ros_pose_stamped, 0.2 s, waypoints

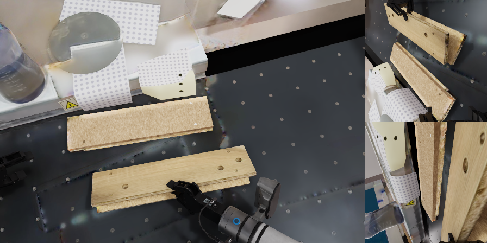R 297 3 69, 72 62 -32, -44 5 -89, 12. L 413 294 140, 32 -69 -65, -26 60 -76, 61. Camera 155 21 781, 38 -11 -92, -28 -96 0
right_pose: {position: {x: 0.2970, y: 0.0035, z: 0.0688}, orientation: {x: -0.674, y: 0.456, z: -0.151, w: 0.562}}
right_gripper: {position: 0.0122}
left_pose: {position: {x: 0.4128, y: 0.2943, z: 0.1402}, orientation: {x: -0.192, y: 0.888, z: -0.406, w: 0.094}}
left_gripper: {position: 0.0610}

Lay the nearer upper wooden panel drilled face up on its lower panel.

right_pose: {position: {x: 0.2971, y: 0.0036, z: 0.0690}, orientation: {x: -0.674, y: 0.456, z: -0.151, w: 0.562}}
right_gripper: {position: 0.0000}
left_pose: {position: {x: 0.4094, y: 0.2940, z: 0.1378}, orientation: {x: -0.191, y: 0.890, z: -0.405, w: 0.089}}
left_gripper: {position: 0.0615}
